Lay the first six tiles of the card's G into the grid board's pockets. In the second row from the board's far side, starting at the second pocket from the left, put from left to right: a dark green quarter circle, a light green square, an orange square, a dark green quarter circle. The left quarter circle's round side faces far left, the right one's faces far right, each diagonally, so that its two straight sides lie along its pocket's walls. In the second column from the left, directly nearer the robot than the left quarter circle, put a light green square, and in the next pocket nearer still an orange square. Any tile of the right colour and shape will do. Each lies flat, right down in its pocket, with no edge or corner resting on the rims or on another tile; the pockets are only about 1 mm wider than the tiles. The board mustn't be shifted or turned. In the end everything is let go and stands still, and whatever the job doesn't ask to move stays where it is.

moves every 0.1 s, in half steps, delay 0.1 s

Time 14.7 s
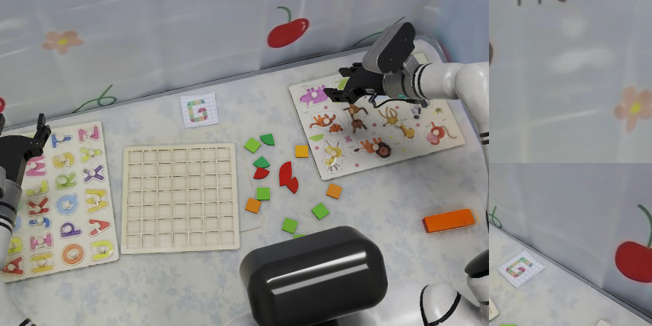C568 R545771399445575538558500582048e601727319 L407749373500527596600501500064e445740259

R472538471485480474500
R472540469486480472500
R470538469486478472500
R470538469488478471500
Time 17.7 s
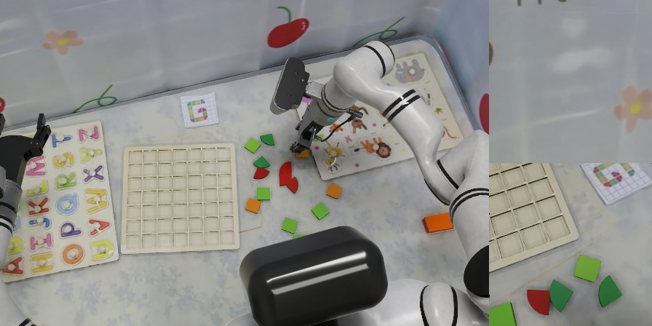C568 R528795383476597507530500595041e578719334 L407749373500527596600501500064e445740259

R463510508
R470506507
R473508508
R473506508
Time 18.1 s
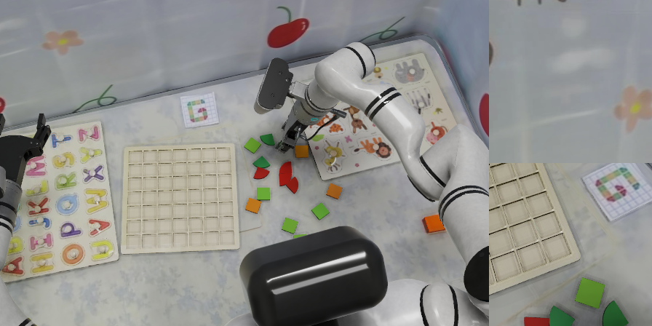C568 R521798385476597508530500595041e572718336 L407749373500527596600501500064e445740259

R478504505
R481504504
R487502503
R487502503
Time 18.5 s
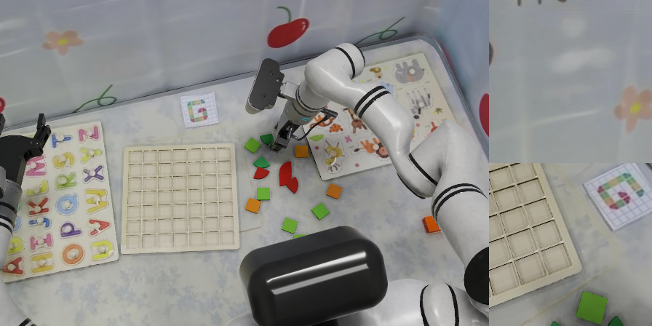C568 R518799386476597508530500595041e568716336 L407749373500527596600501500064e445740259

R487504503
R485508503
R487504501
R492500500
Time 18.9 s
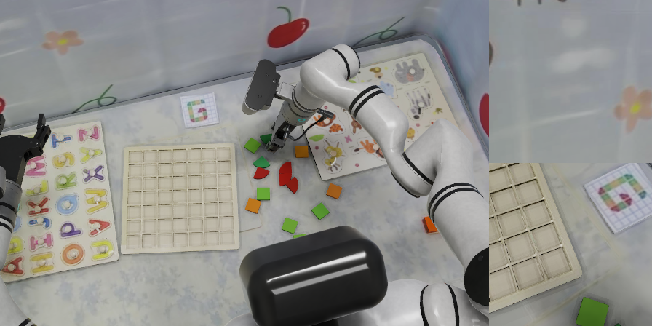C568 R517801386476597508530499595041e566715336 L407749373500527596600501500064e445740259

R494496501
R496496501
R496496501
R496496501
R496496501
R496496501
R496496501
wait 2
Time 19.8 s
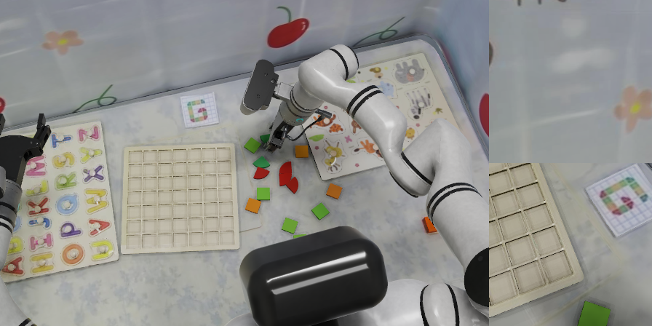C568 R516801386476597508530500595041e566715336 L407749373500527596600501500064e445740259

hold
R500502500
R500506500
R500506500
R498506500
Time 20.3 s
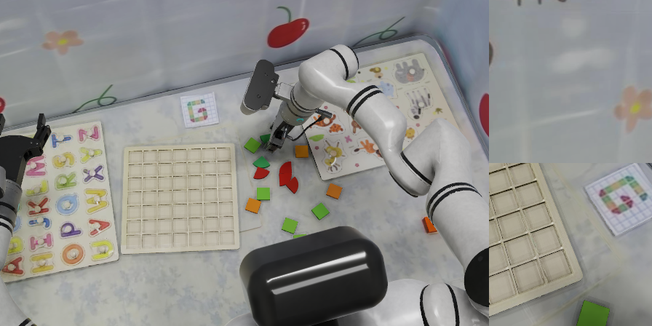C568 R516801386476597508530500595041e566715336 L407749373500527596600501500064e445740259

R498506500
R498504500
R496502499
R496504499
